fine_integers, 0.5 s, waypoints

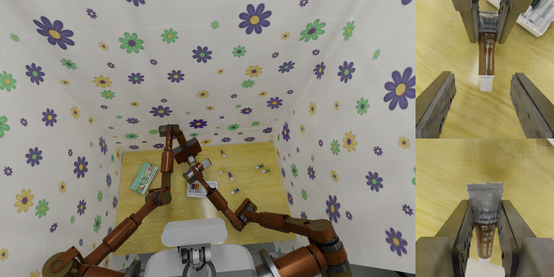R 463 15 77, 26 11 -96, -47 88 -3, 12. L 504 34 102, -31 -19 -93, -46 89 -3, 31. Camera 75 -36 1255, 45 -3 -89, -8 -100 -1
46281,1516,7664,-6908,27708,602,1212,50374,3424,10200,6526,-27072,1686,3136

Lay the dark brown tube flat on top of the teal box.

46281,1528,7670,-6917,27704,604,551,49983,3215,7842,6589,-26989,1632,3116
